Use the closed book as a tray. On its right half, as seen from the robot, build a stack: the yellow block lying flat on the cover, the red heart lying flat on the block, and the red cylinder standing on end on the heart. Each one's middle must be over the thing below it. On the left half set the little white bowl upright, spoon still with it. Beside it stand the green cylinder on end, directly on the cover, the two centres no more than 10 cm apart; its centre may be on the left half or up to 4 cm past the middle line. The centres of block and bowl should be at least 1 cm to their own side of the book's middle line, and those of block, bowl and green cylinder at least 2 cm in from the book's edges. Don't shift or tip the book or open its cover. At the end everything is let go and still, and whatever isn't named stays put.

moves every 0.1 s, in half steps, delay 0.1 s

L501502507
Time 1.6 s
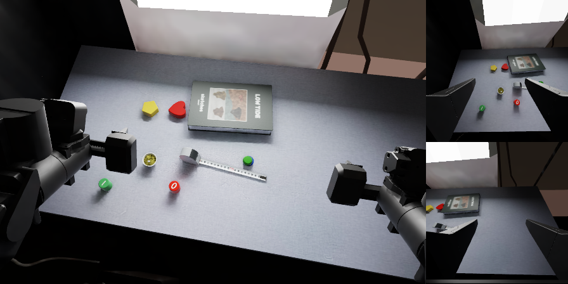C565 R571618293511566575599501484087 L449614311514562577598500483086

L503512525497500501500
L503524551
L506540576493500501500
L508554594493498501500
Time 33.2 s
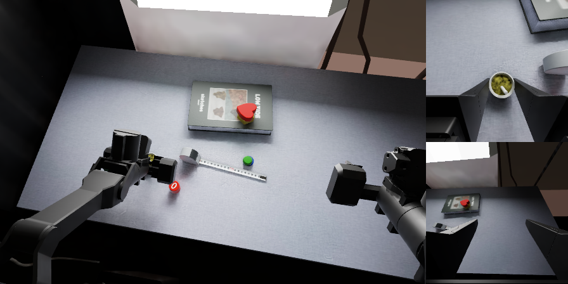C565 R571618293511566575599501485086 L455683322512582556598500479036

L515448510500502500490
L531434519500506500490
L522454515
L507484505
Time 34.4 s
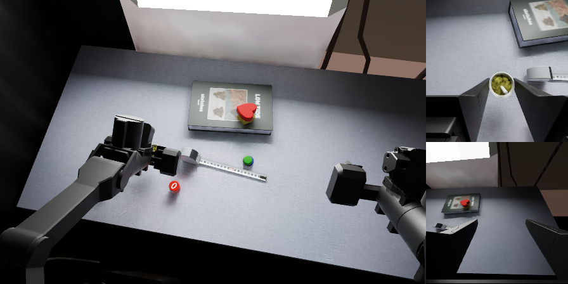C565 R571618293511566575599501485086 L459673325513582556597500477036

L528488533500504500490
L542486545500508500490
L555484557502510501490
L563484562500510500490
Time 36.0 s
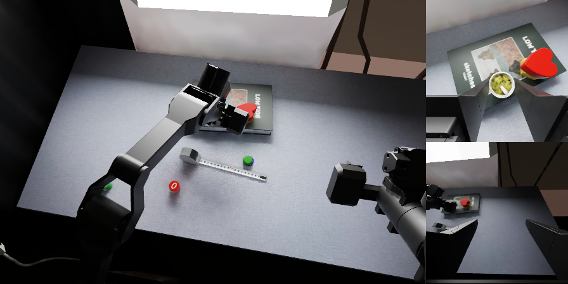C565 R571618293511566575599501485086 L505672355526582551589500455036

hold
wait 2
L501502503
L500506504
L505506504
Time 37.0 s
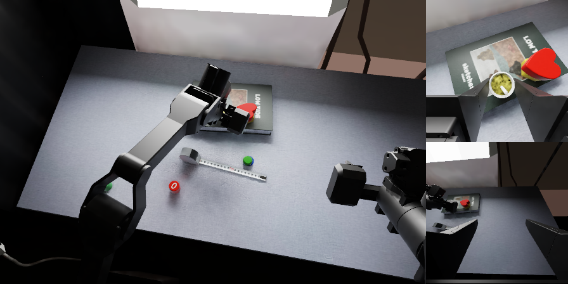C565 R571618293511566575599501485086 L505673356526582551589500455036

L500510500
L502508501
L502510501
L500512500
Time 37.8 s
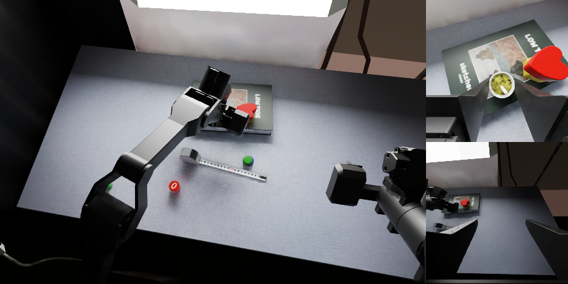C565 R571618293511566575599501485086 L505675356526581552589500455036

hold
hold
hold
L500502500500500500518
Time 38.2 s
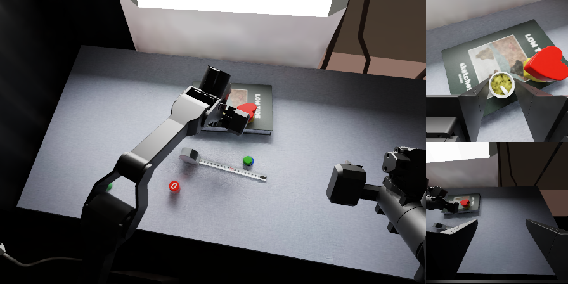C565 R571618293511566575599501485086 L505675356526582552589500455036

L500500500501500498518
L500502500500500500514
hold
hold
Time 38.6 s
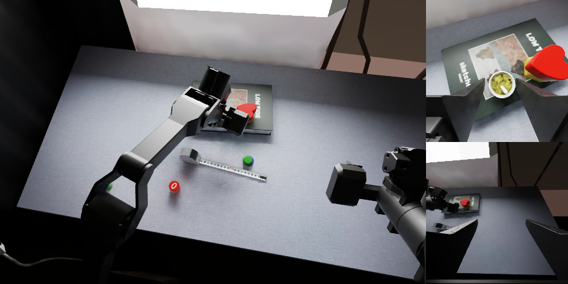C565 R571618293511566575599501485086 L505676356526582551589500455052

hold
hold
L501486498
L500470500
L500448500
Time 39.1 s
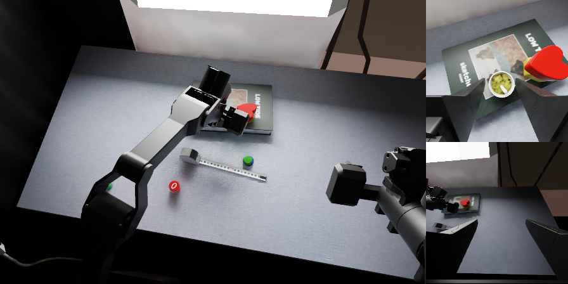C565 R571618293511566575599501485086 L505674356526582551589500455052

L500432500
L484434487501496498500
L469440477500494500500
L477470482
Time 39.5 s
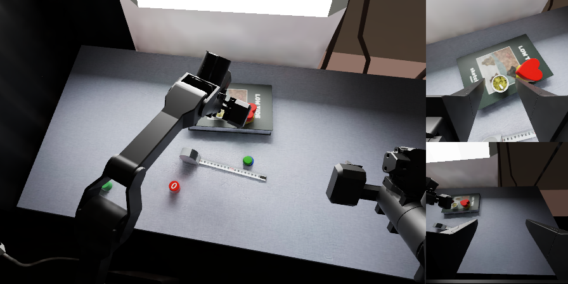C565 R571618293511566575599501485086 L504662355526581552590500456052

L491490496
hold
hold
hold
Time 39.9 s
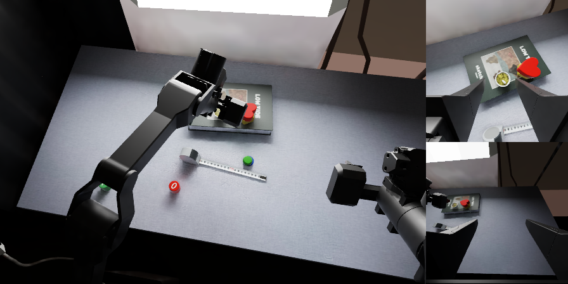C565 R571618293511566575599501485086 L501659354524582552590500457052

hold
L496498499
L482498497500496500500
L459500494498492499500
L437500492498490499500
L419500487497488501500
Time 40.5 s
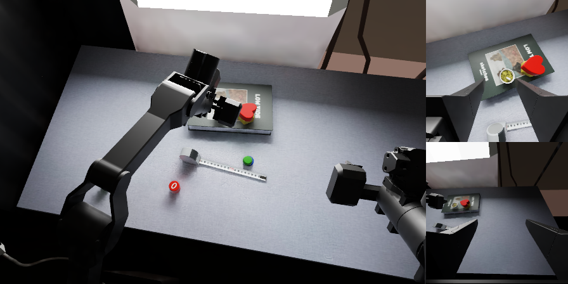C565 R571618293511566575599501485086 L496659353523582553592500460052

L407500480497484501500
L396504469497482501500
L387508459497480501500
L384512447495480502500
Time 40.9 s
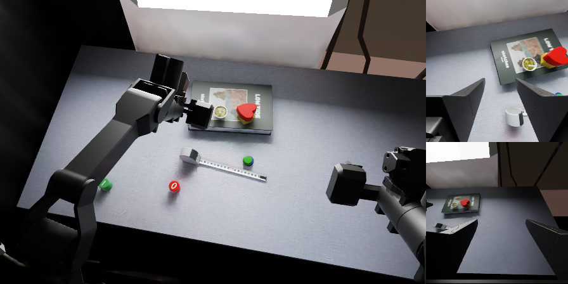C565 R571618293511566575599501485086 L476659348516583553596500471052

L384518436495478502500
L385522426496478500500
L391526417496478500500
L400532412496480500500
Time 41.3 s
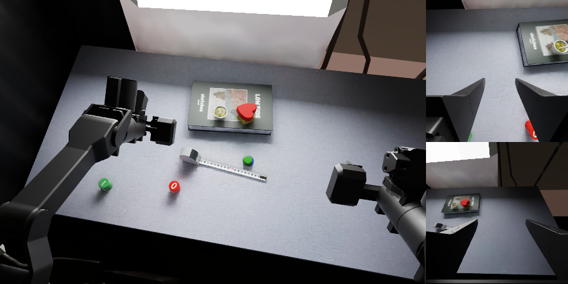C565 R571618293511566575599501485086 L453661335507585553599500486052

L412536408497480501500
L425538409497480501500
L434538413496482499500
L444536419496484499500
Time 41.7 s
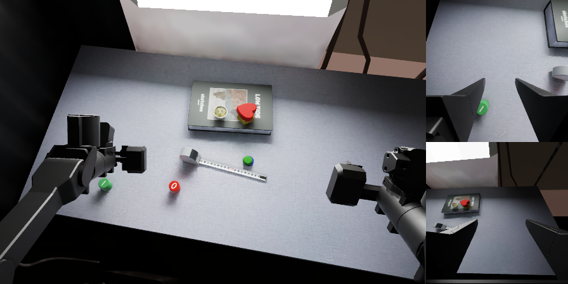C565 R571618293511566575599501485086 L436668317500586552600501500052

L456534428497486501500
L470528440497488501500
L479522457500492500500
L487514473
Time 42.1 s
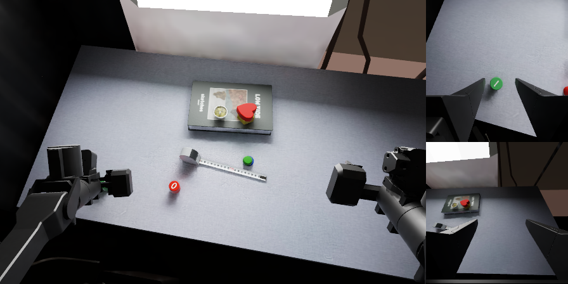C565 R571618293511566575599501485086 L428674304495586550600500509052

L495504491
hold
hold
hold
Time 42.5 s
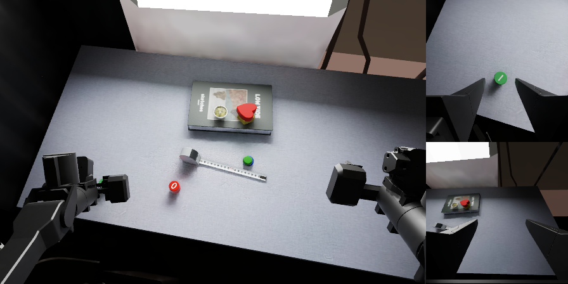C565 R571618293511566575599501485086 L426675302494586550599501510052

hold
L500508504498498499496
L501516509
L501520509
L501520509
L500522506
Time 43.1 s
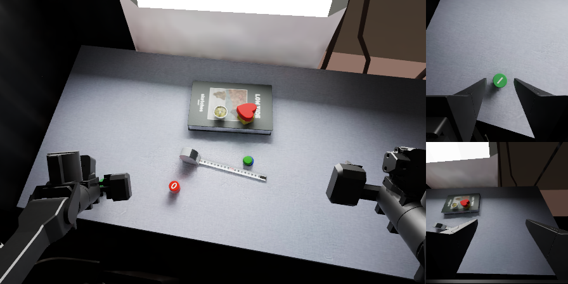C565 R571618293511566575599501485086 L426677303495587550599500510047

L498522506
L497522503
L499522502
L500514500500500500463
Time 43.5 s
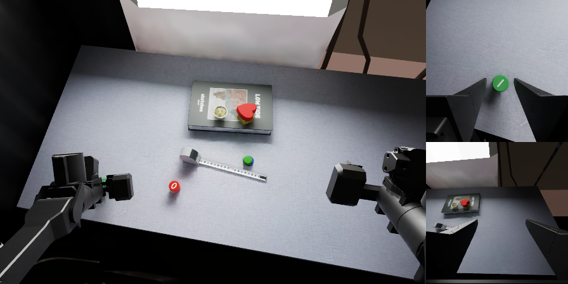C565 R571618293511566575599501485086 L426682304495587550599500511047

L500506500500500500463
L501502498500500500477
L501502498500500500488
L500500500500500500489
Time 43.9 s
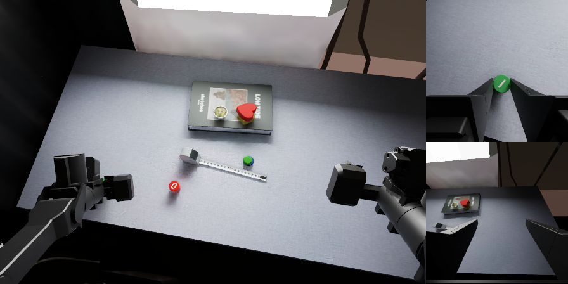C565 R571618293511566575599501485086 L426683304495586550599500511023

L500502500500500500489
L500486500
L501474498
L514448512500504500490
L527434524500506500490
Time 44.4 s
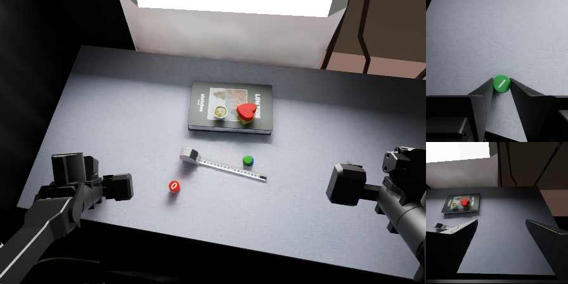C565 R571618293511566575599501485086 L427679304495587550599500510023

L519454518
L506486507
hold
hold
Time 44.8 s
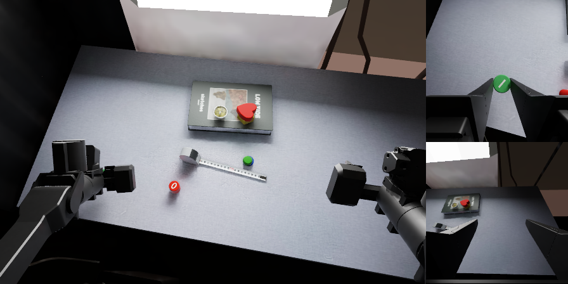C565 R571618293511566575599501485086 L430672307496587550600500508023

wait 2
L500498504
L508494516502504501490
L519488533502508501490
L528482552500510500490
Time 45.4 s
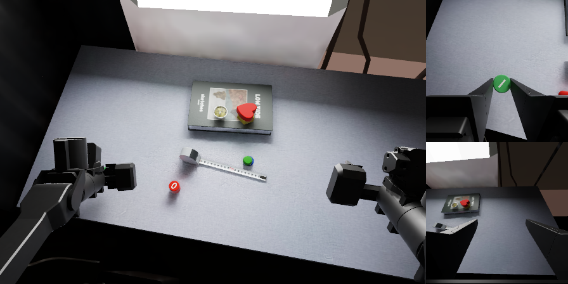C565 R571618293511566575599501485086 L431672309497586550600500507023

L538478565500512500490
L550478574500514500490
L561478583500516500490
L573480588500518500490
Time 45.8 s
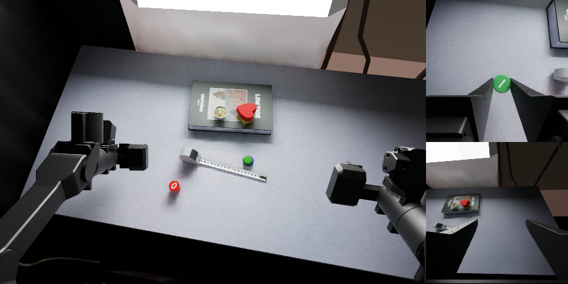C565 R571618293511566575599501485086 L440668323501587550600500498023

L581486587500520500490
L590490586503520499490
L595496579502520501490
L599502570500518500490
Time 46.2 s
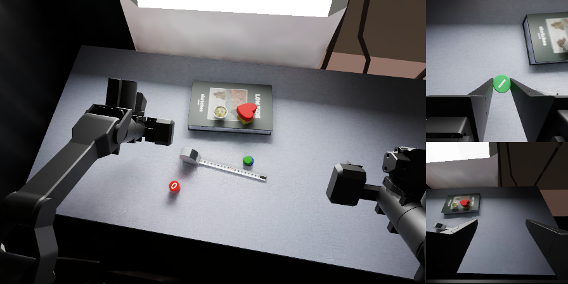C565 R571618293511566575599501485086 L456666340508586550599501484023

L598506561500518500490
L596512552500518500490
L590512543501516498490
L578516531500514500490
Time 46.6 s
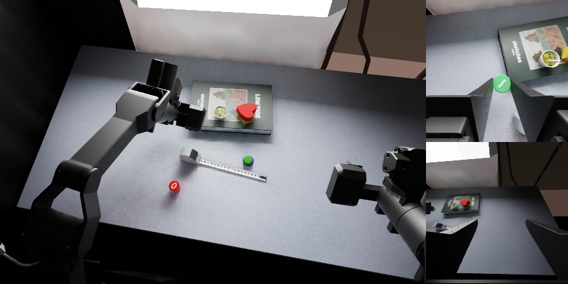C565 R571618293511566575599501485086 L476668352514586548596501472023

L565514522500512500490
L548510515500508500490
L529504508
L512502503
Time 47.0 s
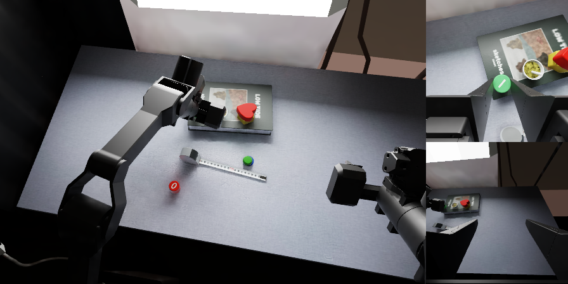C565 R571618293511566575599501485086 L488671356517586547594500465023

hold
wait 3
L501504503
L501506503
L500508504
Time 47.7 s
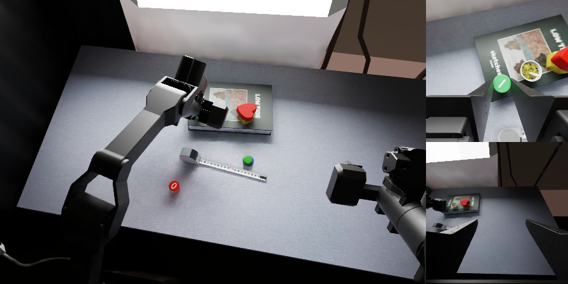C565 R571618293511566575599501485086 L489671356518587547593500464023

L501508503
L503506503
L501506503
L501508503
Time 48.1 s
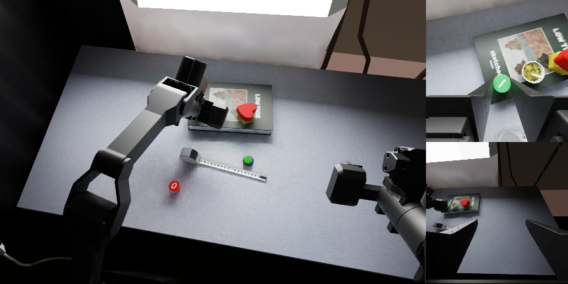C565 R571618293511566575599501485086 L489673357518587547593500464023

L499508502
L500512500
L500510500
L502508501
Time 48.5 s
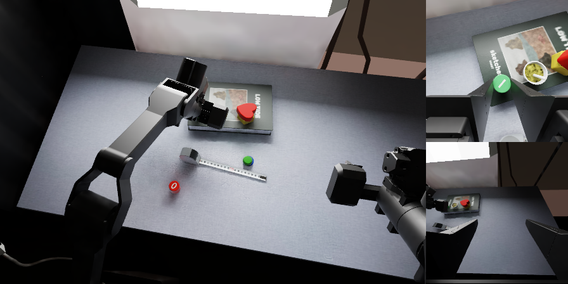C565 R571618293511566575599501485086 L489674357518586547593500464023

L500500500
L500500500
hold
hold
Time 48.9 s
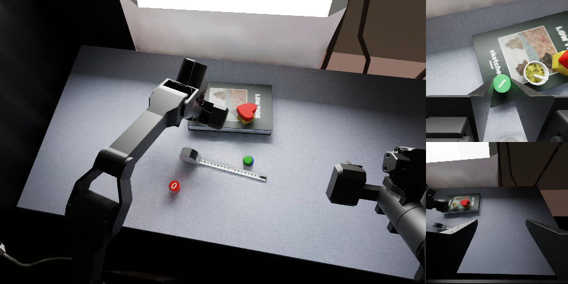C565 R571618293511566575599501485086 L489675357518586547593500464023

L500502500500500500520
L500502500500500500520
L500502500500500500514
hold
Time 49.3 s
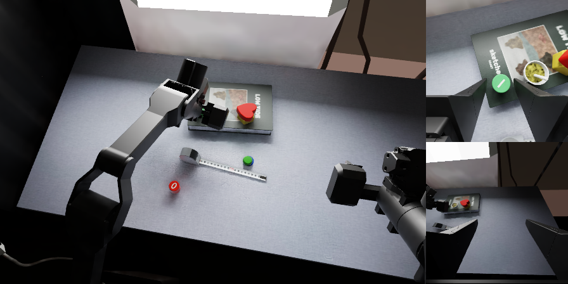C565 R571618293511566575599501485086 L490675357518586547593500464044

hold
hold
hold
L500484500
L498472499
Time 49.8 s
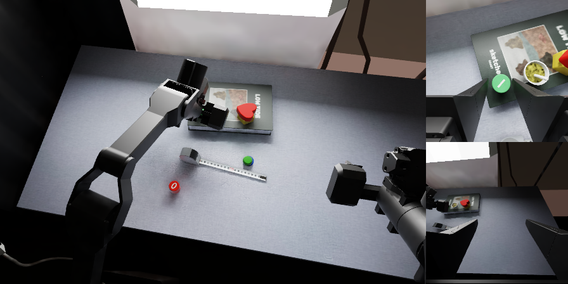C565 R571618293511566575599501485086 L490675357518587547593500464041

L500452500
L500442500
L497444481503502499507
L490454466504502500507
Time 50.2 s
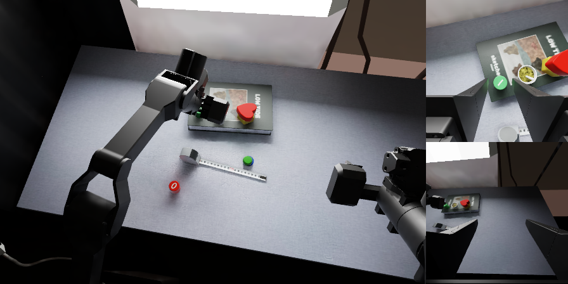C565 R571618293511566575599501485086 L489666357518586547593500464042

L493478474
L499494491
hold
hold
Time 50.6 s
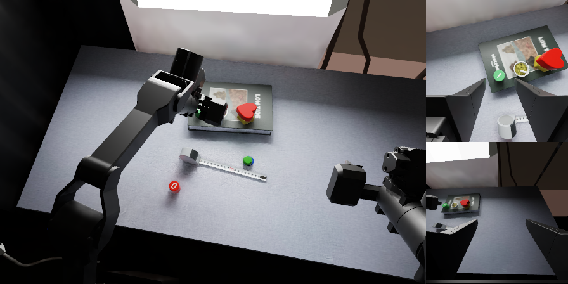C565 R571618293511566575599501485086 L488661353518586548593500464049

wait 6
L499500497
L501502492501502498500
L497500486
L497500480503502499500
L499498471507502499500
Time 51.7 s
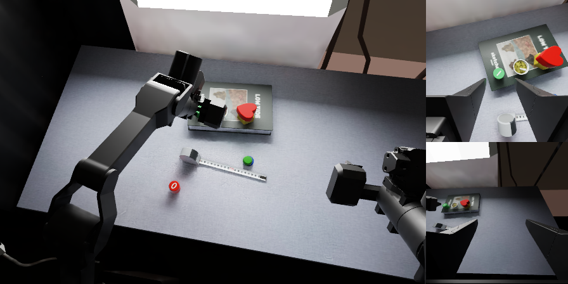C565 R571618293511566575599501485086 L488661351519585549593500463049

L496502462508502497500
L492502456508504497500
L491506449506504496500
L489510442506504496500
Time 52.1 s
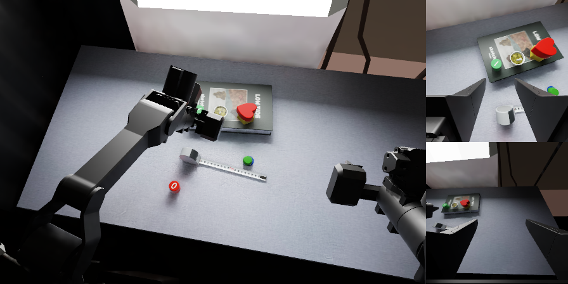C565 R571618293511566575599501485086 L486662343521582553592500462049

L487514436508504497500
L484516433510504497500
L482518428508504497500
L481520425508504497500
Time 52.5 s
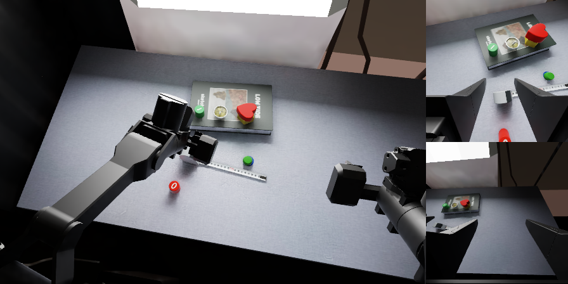C565 R571618293511566575599501485086 L483664330525579556591500459049

L477526424508504497500
L477528424508504497500
L477528428508504497500
L480528432506504496500
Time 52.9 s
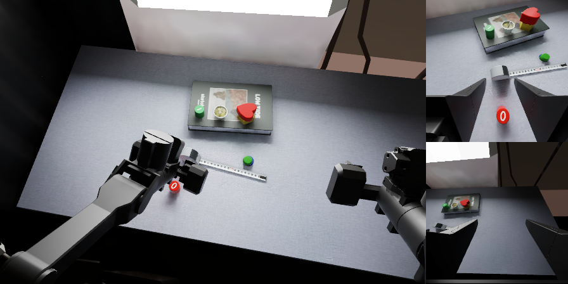C565 R571618293511566575599501485086 L478668315528575560590500457049

L479526440506502496500
L482524448505502498500
L486520455505502498500
L490514466
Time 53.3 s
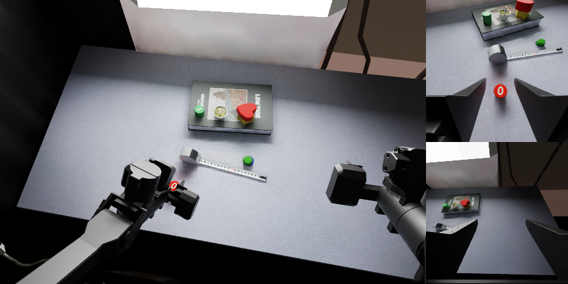C565 R571618293511566575599501485086 L474673304531572562590500456049

L493510480
L497502492
hold
hold
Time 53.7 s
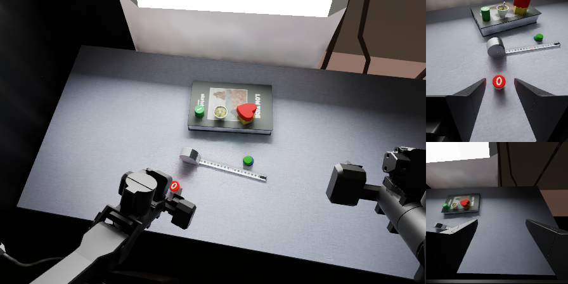C565 R571618293511566575599501485086 L473674300532571563589500455049

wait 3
L502508505
L503514510
L503520510
L503522508
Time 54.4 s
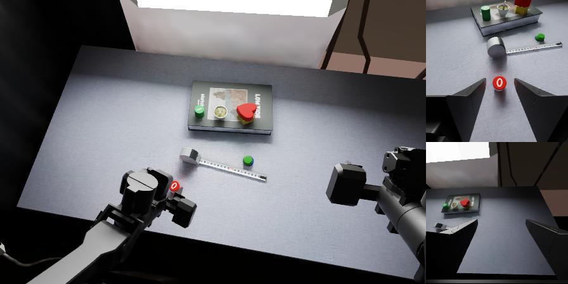C565 R571618293511566575599501485086 L474676302532571563589500455049

L502524505
L500524504
L501524503
L499524502
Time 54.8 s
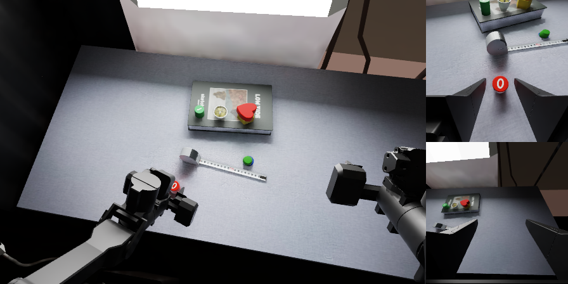C565 R571618293511566575599501485086 L474680303532571563589500455049

L500514500500502500463
L500504500500502500463
L500502500500500500478
L500502500500498500488
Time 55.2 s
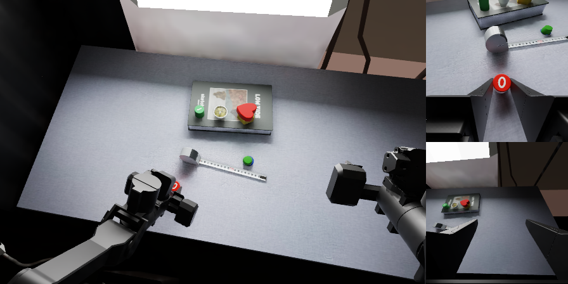C565 R571618293511566575599501485086 L474683303532571563589500455023

L500502500500500500489
L498502499497500501489
L497486497
L497474490
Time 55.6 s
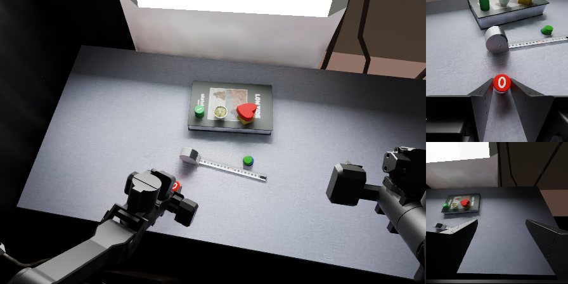C565 R571618293511566575599501485086 L474682303532571563589500455023

L501450496
L505434504
L505454504
L502486501
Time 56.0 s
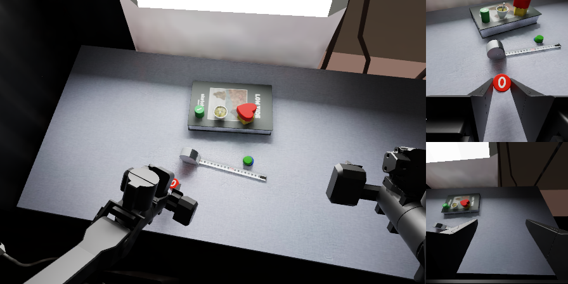C565 R571618293511566575599501485086 L474673302532571563589500454023

hold
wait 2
L501500503
L506494511
L514484523503500499490
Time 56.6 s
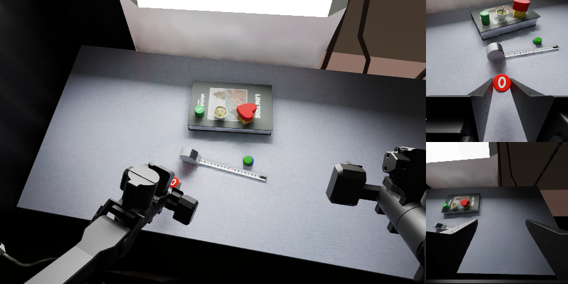C565 R571618293511566575599501485086 L475672303532571562589500454023

L524478536
L531474545501502498490
L537472554
L543472558500504500490
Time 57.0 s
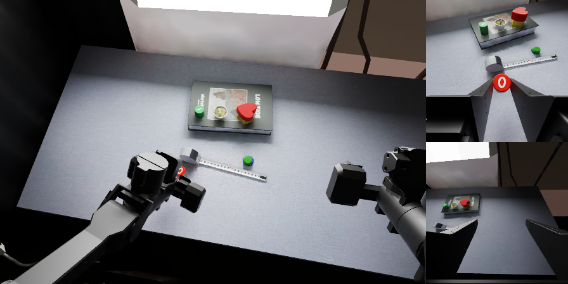C565 R571618293511566575599501485086 L480668310532571563589500454023

L549468565
L555470567500504500490
L558470571
L560474570500504500490
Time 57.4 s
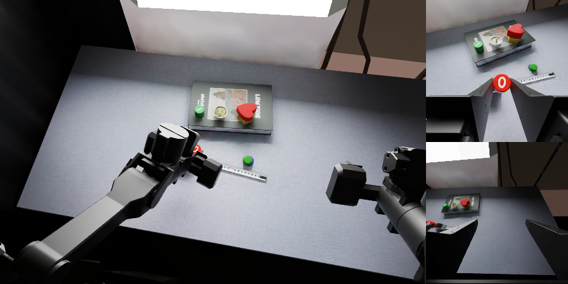C565 R571618293511566575599501485086 L490663323534571562588500452023

L562476570
L561480568500504500490
L563486564
L562490560501504498490
